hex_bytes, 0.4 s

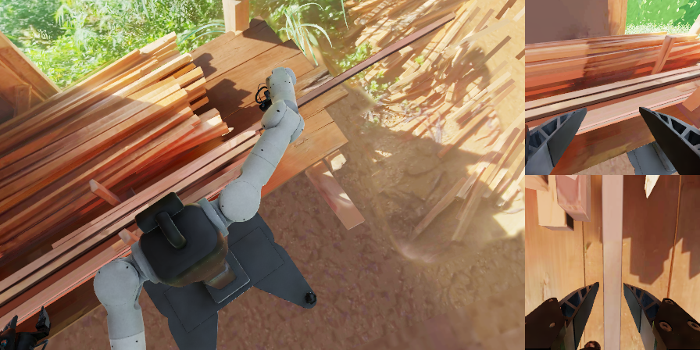R 52 1493 792, -9 99 -6, -57 0 82, 38. L -748 1293 -36, -25 58 77, 95 1 30, 80. Camera 1563, 0 95 32, 100 0 0

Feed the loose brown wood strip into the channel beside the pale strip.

7DD8259F37E98048114CE800800800800800800000
